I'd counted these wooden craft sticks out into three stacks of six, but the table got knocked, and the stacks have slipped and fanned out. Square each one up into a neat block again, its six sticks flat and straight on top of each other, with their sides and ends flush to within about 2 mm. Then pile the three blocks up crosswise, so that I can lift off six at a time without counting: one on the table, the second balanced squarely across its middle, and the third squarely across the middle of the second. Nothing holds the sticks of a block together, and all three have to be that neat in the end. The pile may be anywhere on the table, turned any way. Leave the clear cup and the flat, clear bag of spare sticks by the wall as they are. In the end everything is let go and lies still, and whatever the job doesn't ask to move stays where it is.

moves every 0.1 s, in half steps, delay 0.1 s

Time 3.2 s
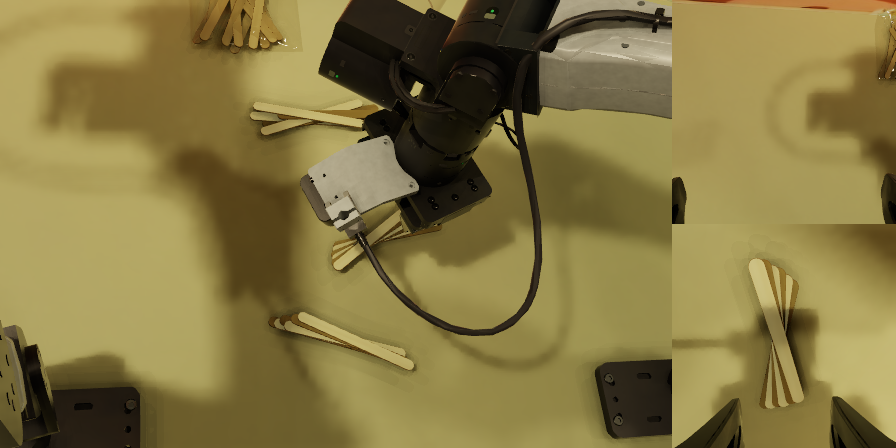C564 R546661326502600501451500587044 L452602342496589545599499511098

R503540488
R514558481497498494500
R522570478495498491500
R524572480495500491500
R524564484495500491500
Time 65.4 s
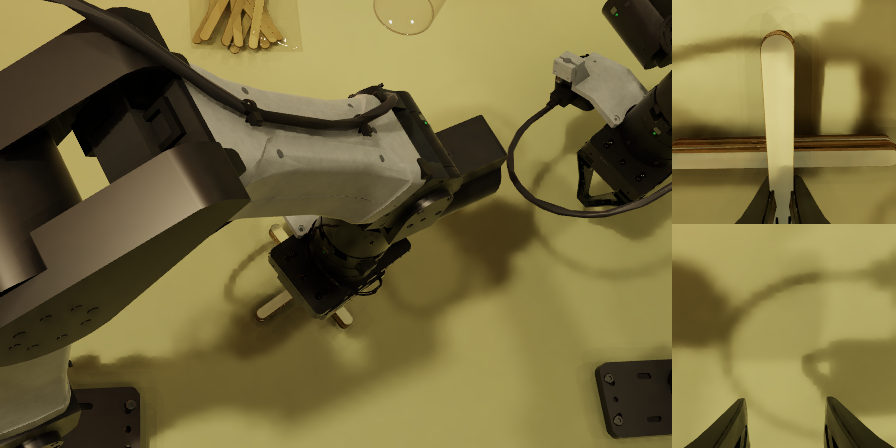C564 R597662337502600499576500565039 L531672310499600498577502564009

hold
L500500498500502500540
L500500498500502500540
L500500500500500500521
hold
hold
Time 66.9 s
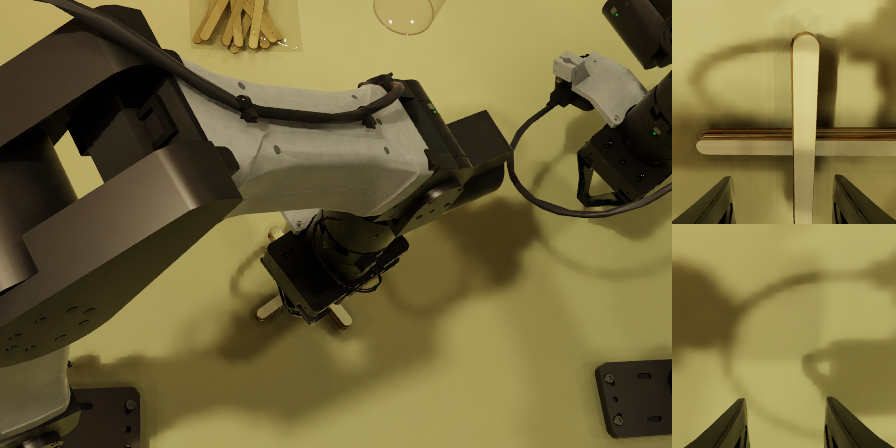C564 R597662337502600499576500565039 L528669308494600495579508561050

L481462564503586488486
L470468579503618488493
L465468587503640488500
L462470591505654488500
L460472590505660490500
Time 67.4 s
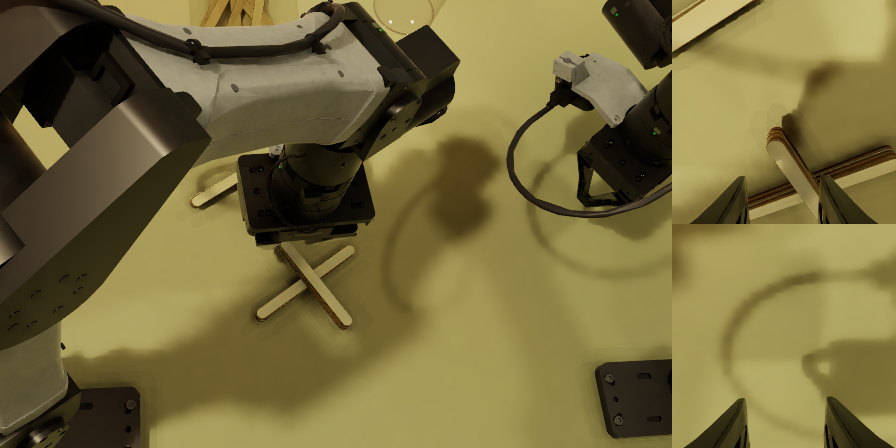C564 R597662337502600499576500565039 L520666323496600495600504503037

L461476584505656492500
L463480581505650494500
L473484564504622496500
L483484548504594496500
L494482534504560498500
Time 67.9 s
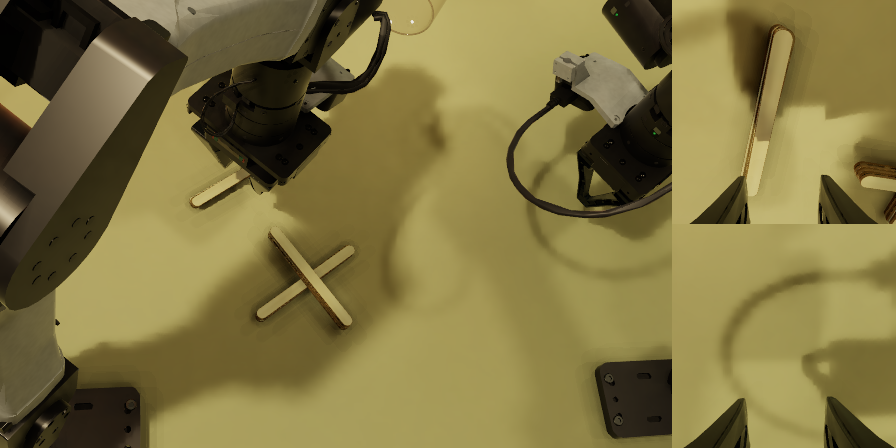C564 R597662337502600499576500565039 L513666334498600496576500435037

L501482524504536498500
L504484521504518498500
L504484519506508499500
L504484519506504499500
L502482518506502499500
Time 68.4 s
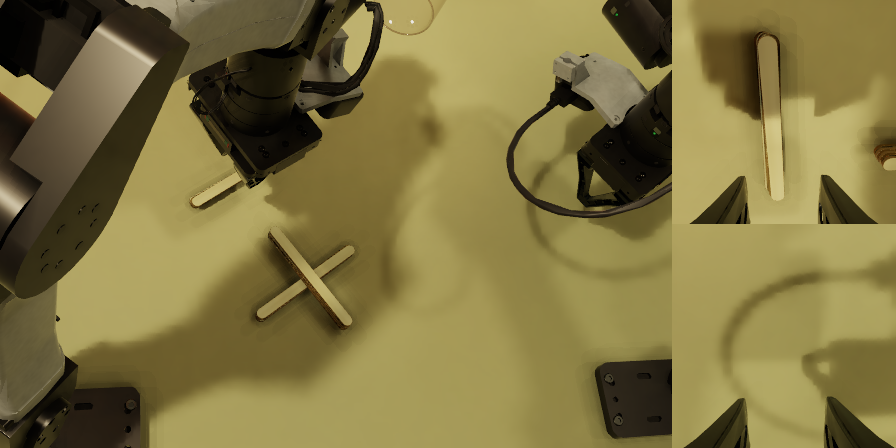C564 R597662337502600499576500565039 L512665336497600496561499421037

L503486514
L499492510
L500496504
L498496504
L498496502
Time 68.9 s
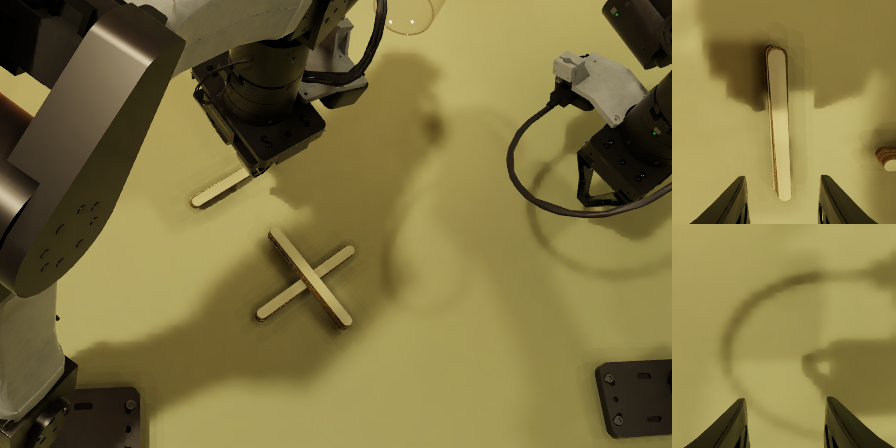C564 R597662337502600499576500565039 L513664338498600498561500420037

hold
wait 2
L498512498
L495526493500498498500
L489544487498496500500
L480558476496494502500
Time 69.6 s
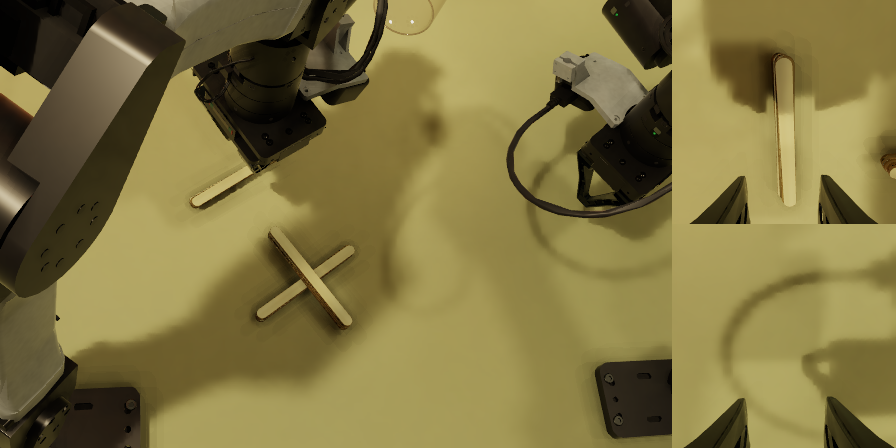C564 R597662337502600499576500565039 L513665339499600500561501421037

L481558474494494503500
L483558474494496503500
L486552480494496503500
L486550478492496503500
L488542479492496503500
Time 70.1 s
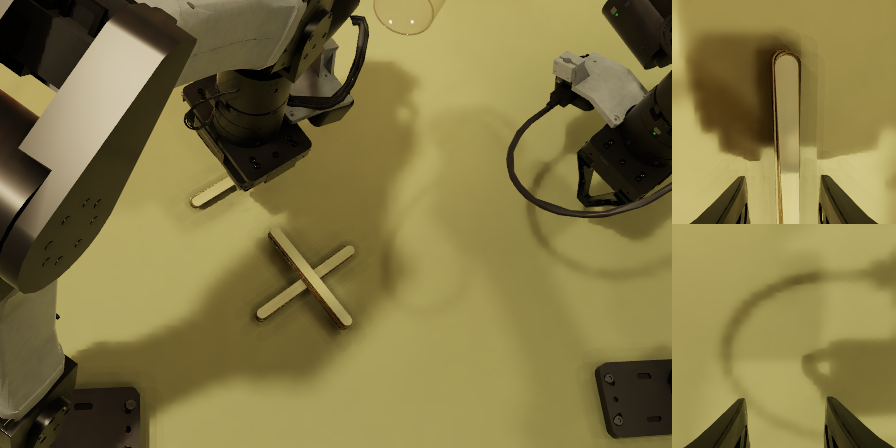C564 R597662337502600499576500565039 L511673338500600501562501421037

L490534479492496503500
L490528481492496503500
L490526481494496503500
L492524481494496503500
L490522481494496503500
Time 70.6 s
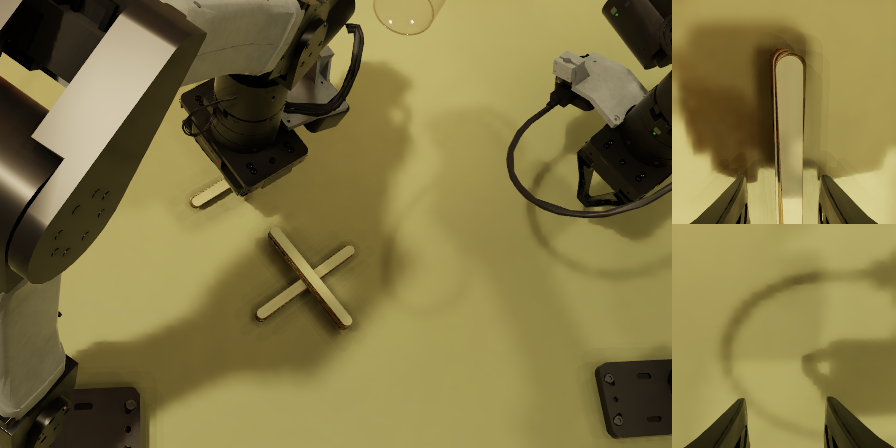C564 R597662337502600499576500565039 L511675338499600501562501421037

L490522481494496503500
L490522481494496503500
L493516485494498503500
L497510492
L499506494
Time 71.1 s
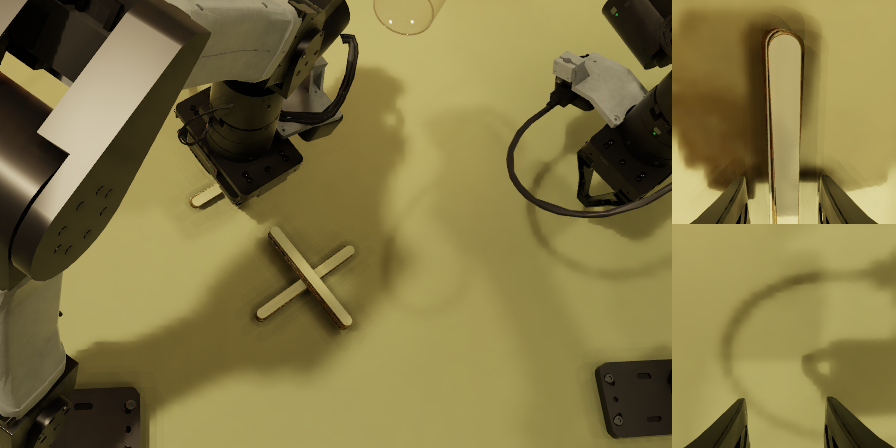C564 R597662337502600499576500565039 L510677336498600499563500422037

L501506494
L499506494498500500472
L499506494498500500472
L499506494498500500488
L499506494
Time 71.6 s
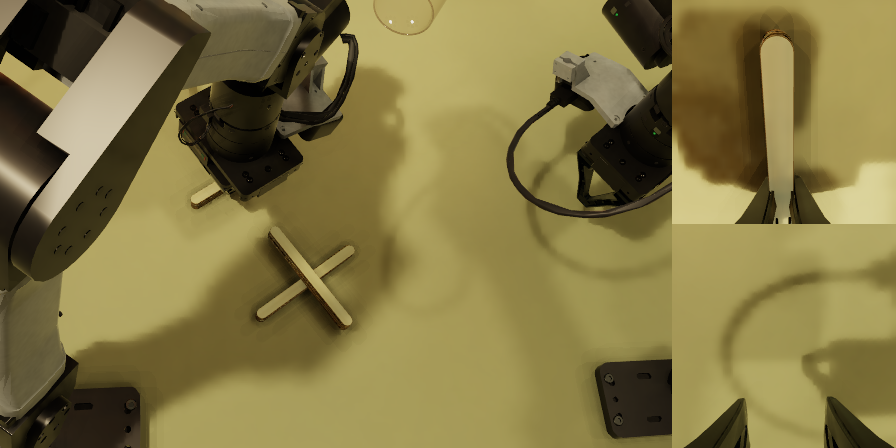C564 R597662337502600499576500565039 L510677336498600499563500422009

L499506494
L499506494
L499494494
L499480494
L499448494
L502414500
L524406504509500493500
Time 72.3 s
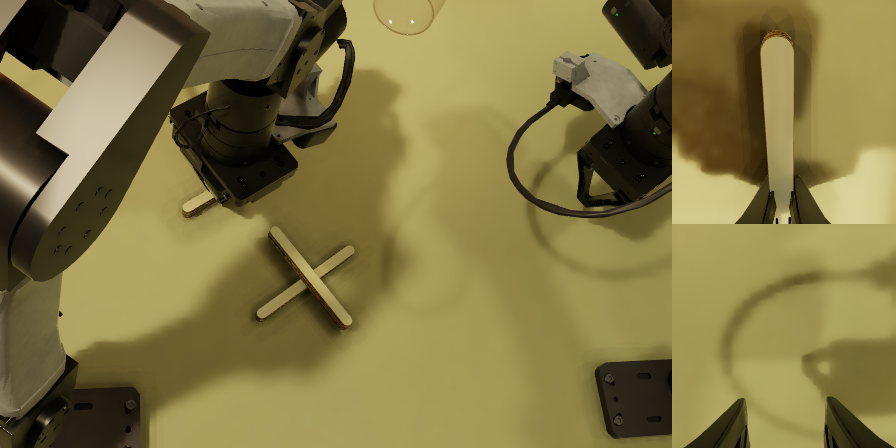C564 R597662337502600499576500565039 L507674332493599492563498422009

L544410505515500490500
L560438462513500491500
L578460428511500491500
L584470406509496493500
L577480393505492494500
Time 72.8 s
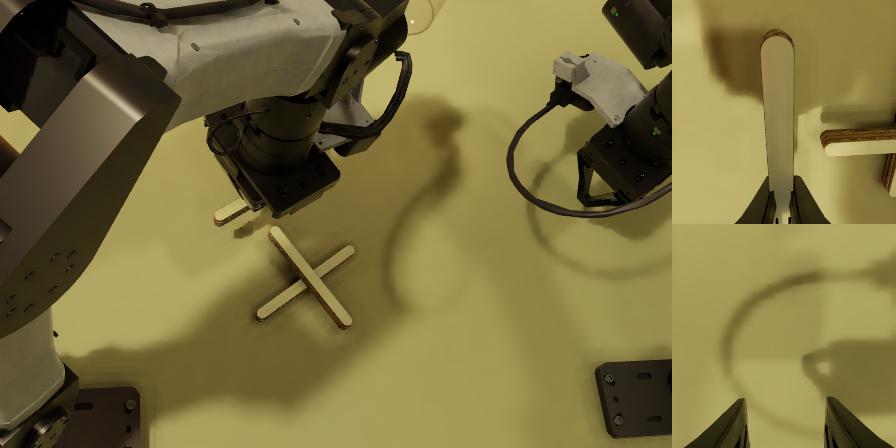C564 R597662337502600499576500565039 L517665325496600497560500420009

L557492415502488496500
L539500438502486496500
L521504468502488496500
L512506485503490494500
L507500495503494494500
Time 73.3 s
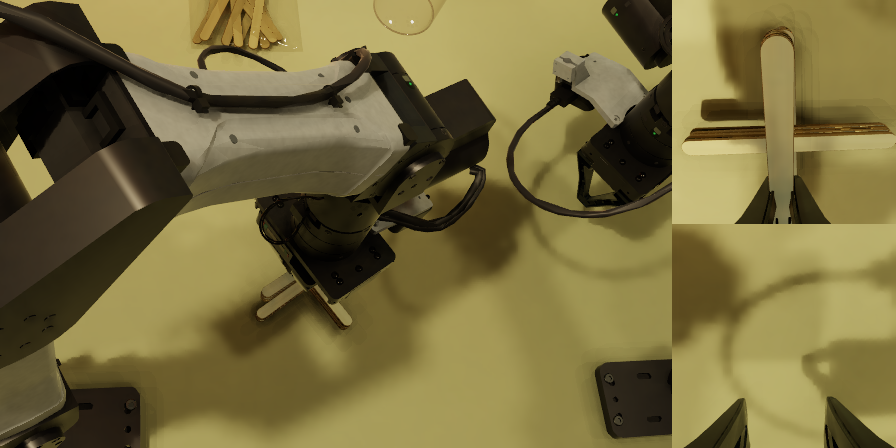C564 R597662337502600499576500565039 L527666311496600498563501423009

L503496494
L506492497
L506492497
L506490497
L506490497
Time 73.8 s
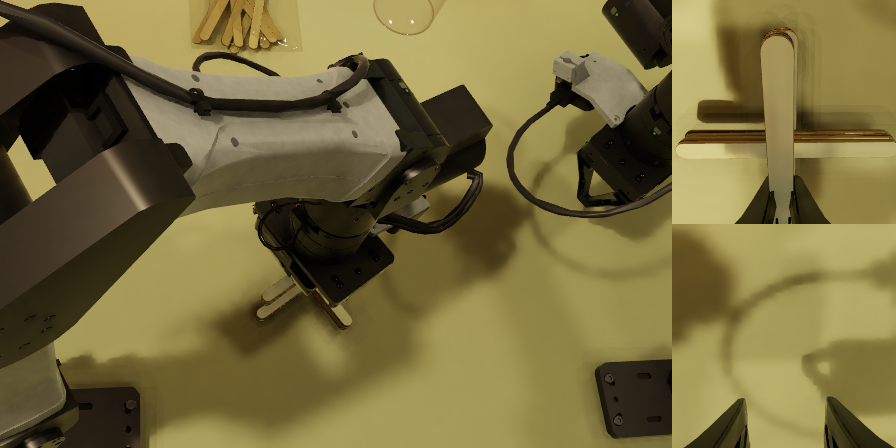C564 R597662337502600499576500565039 L527667311496600498565501424009

L504492496
L504492496
L504494498
L502496498
hold
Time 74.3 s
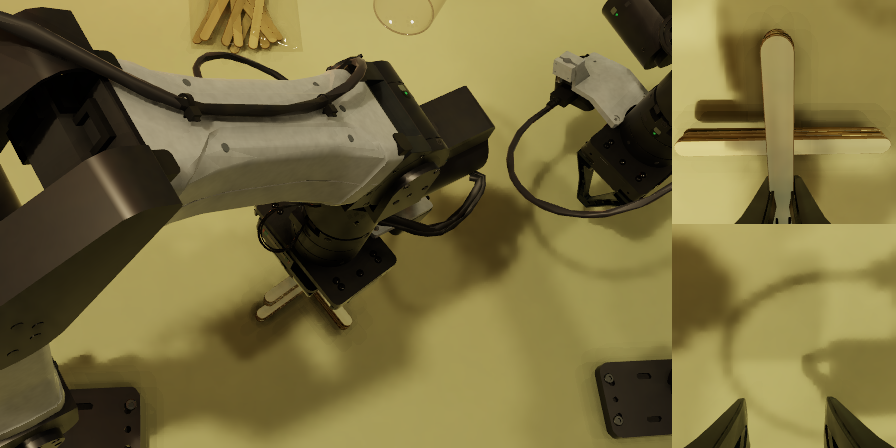C564 R597662337502600499576500565039 L527666311497600499564501423009

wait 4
L500504498
L500506498
L498510498
L498512498
L498514498
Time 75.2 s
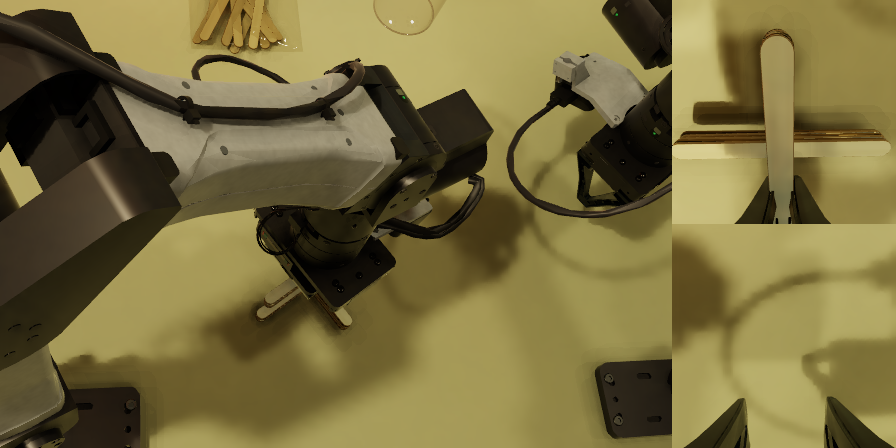C564 R597662337502600499576500565039 L527667310498600499564501423009

L498512500
L498512500
L498512500
L498510500
L498508500
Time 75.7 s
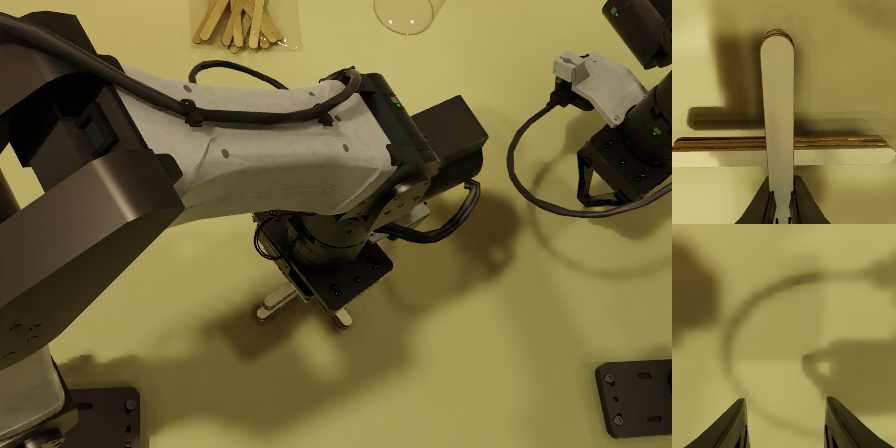C564 R597662337502600499576500565039 L527668310499600500564501423009

L498508500
L498508500
L498508500
L498508500
L498506500
L498506500
L498504500
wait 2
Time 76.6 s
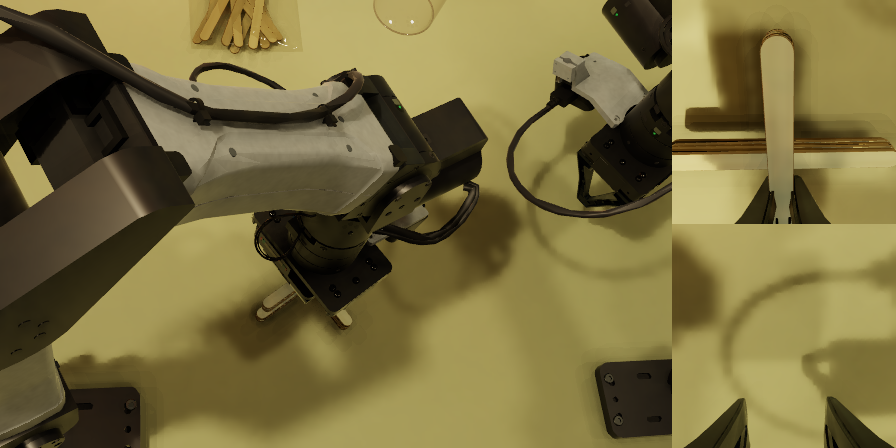C564 R597662337502600499576500565039 L527669310498600499564501423009

hold
L500500500500500502540
L500500500500500502540
L500500500500500500521
hold
hold
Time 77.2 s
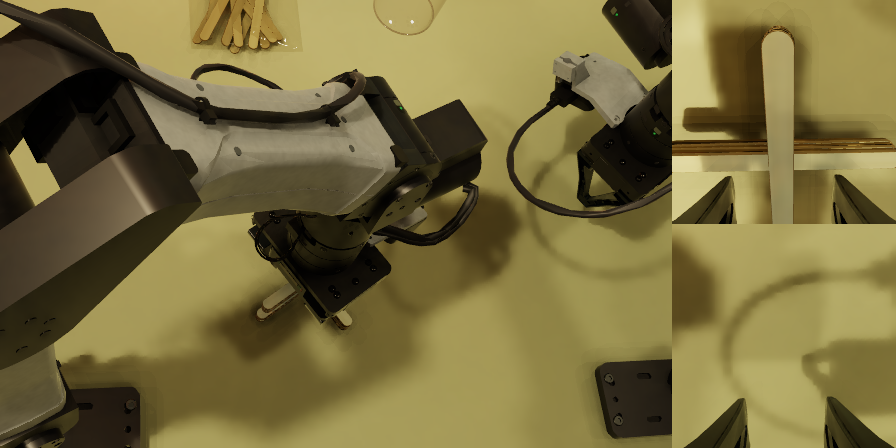C564 R597662337502600499576500565039 L527670310497600499564501423050

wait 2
L502482500
L502468500
L506430503
L517394510505500492500
L532394521507500487500
L539414528510500485500
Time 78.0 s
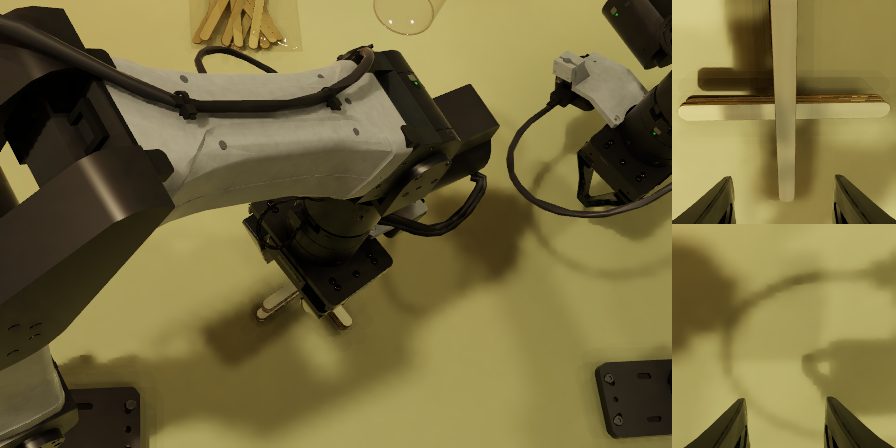C564 R597662337502600499576500565039 L526659309493600497564502423050

L536450526505500490500
L532472523505502494500
L522488518
L513494511
L509492509
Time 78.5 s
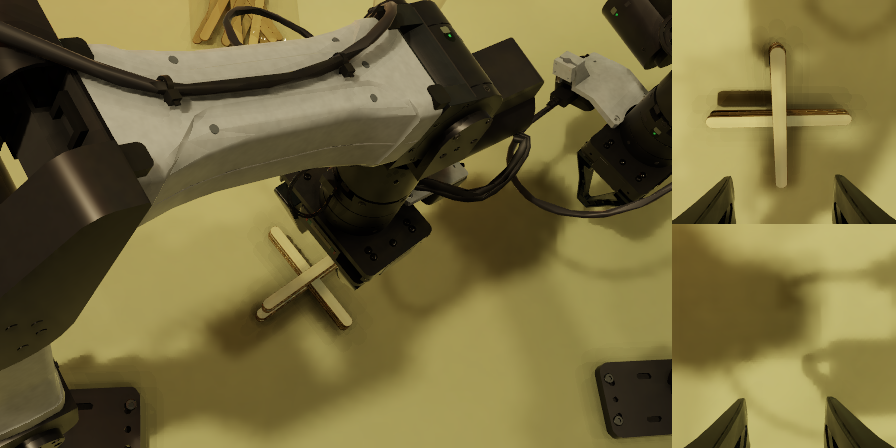C564 R597662337502600499576500565039 L530654312497600499564501423050

L509490507
L509490507
L509490507
L507494507
L504498504
hold
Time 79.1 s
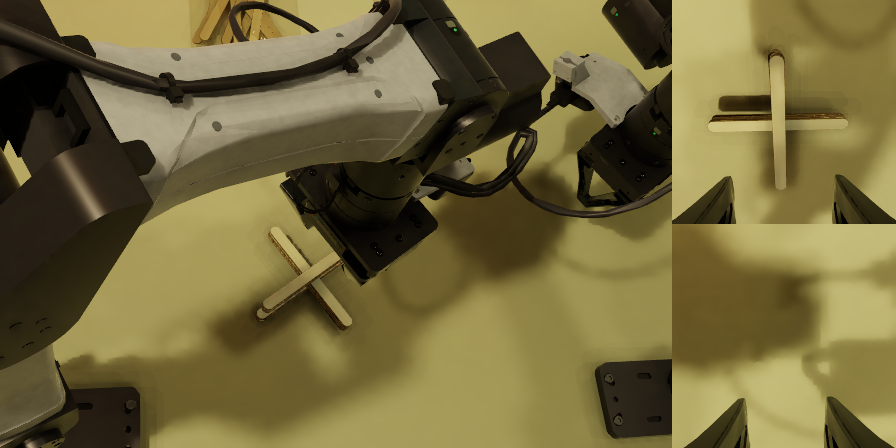C564 R597662337502600499576500565039 L531653313498600499564501423050

hold
hold
hold
hold
hold
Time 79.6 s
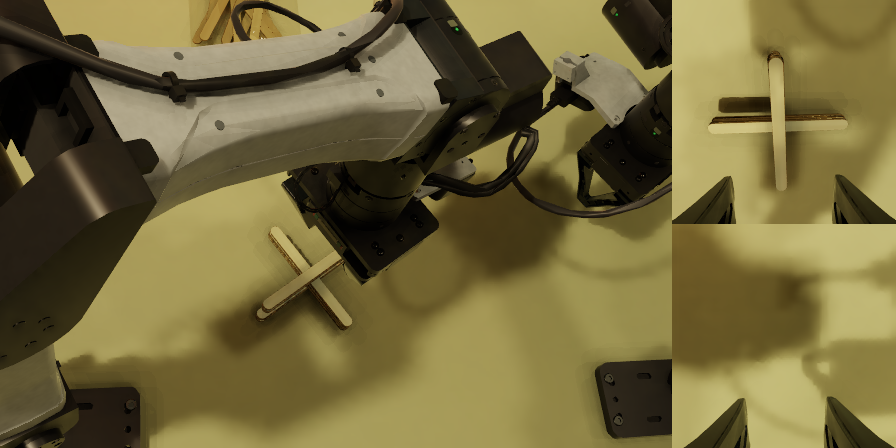C564 R597662337502600499576500565039 L531653313498600499563501422050

hold
hold
hold
hold
hold
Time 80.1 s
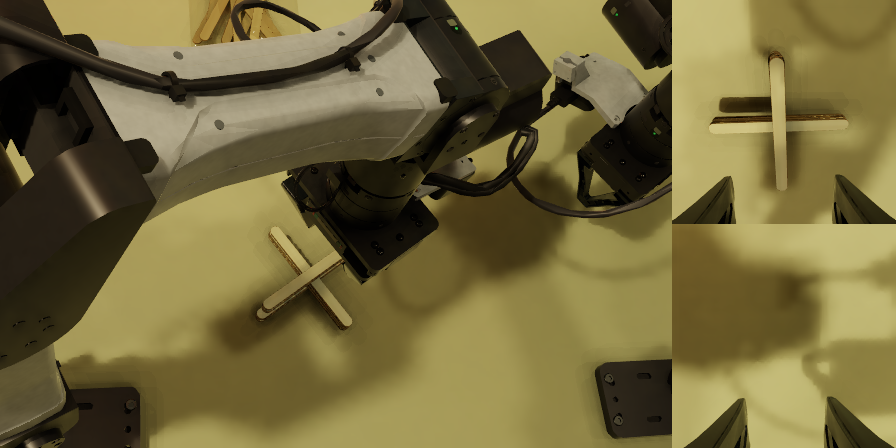C564 R597662337502600499576500565039 L531653313498600499563501423050

hold
hold
hold
hold
hold
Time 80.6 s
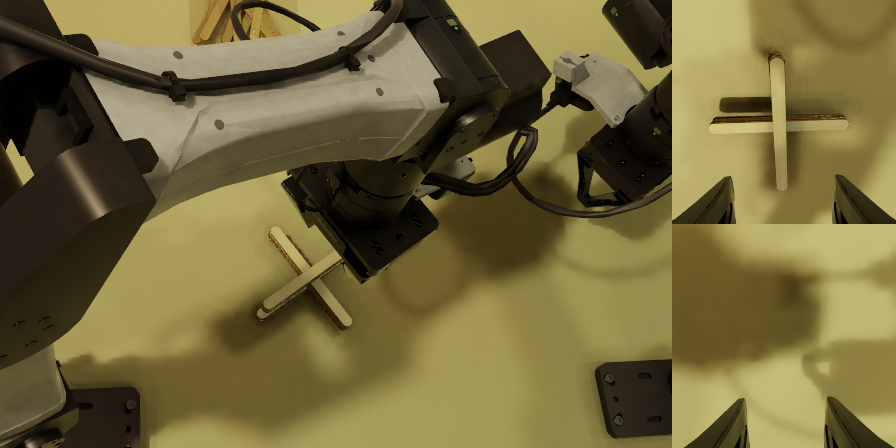C564 R597662337502600499576500565039 L531653313498600499563501423050

done
